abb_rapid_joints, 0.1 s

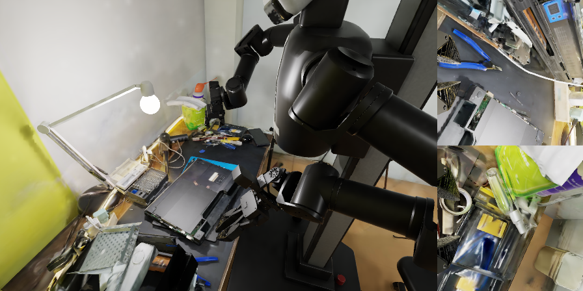R joints -78 -47 120 -117 -148 -63 -72, 401 -313 65, 17 -41 -90, -93 -38 0, 46. L joints 66 23 -3 -149 31 23 50, 190 303 100, 63 35 -69, 36 -92 -14, 22. Camera 85 662 717, 23 -76 -61, -96 -29 0
T_ROB_R: MoveAbsJ [-77.9,-47.4,120.4,-116.6,-148.5,-63.4,-71.5], vmax, fine, tool0;
T_ROB_R: g_MoveTo 46.3;
T_ROB_L: MoveAbsJ [66.3,23.0,-3.1,-149.3,31.5,22.8,49.8], vmax, fine, tool0;
T_ROB_L: g_MoveTo 21.6;

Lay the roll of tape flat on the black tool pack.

T_ROB_R: MoveAbsJ [-77.4,-45.1,119.3,-114.4,-149.6,-63.9,-72.0], vmax, fine, tool0;
T_ROB_R: g_MoveTo 60.1;
T_ROB_L: g_MoveTo 22.7;
